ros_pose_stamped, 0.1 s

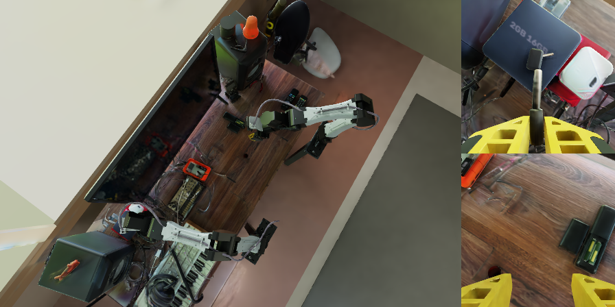R 322 -95 168, 58 37 -72, 52 -85 -1, 42. L 502 527 153, 44 35 -83, 60 -80 -1, 9. Camera 221 236 1251, 11 -17 -98, -83 -55 0
right_pose: {position: {x: 0.3221, y: -0.0952, z: 0.1676}, orientation: {x: -0.894, y: -0.251, z: -0.357, w: 0.104}}
right_gripper: {position: 0.0416}
left_pose: {position: {x: 0.5024, y: 0.5267, z: 0.1529}, orientation: {x: -0.906, y: -0.302, z: -0.278, w: 0.100}}
left_gripper: {position: 0.0086}

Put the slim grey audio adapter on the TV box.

right_pose: {position: {x: 0.3105, y: -0.0734, z: 0.1307}, orientation: {x: -0.900, y: -0.253, z: -0.341, w: 0.099}}
right_gripper: {position: 0.0417}
left_pose: {position: {x: 0.5309, y: 0.5575, z: 0.1483}, orientation: {x: -0.908, y: -0.290, z: -0.288, w: 0.094}}
left_gripper: {position: 0.0000}
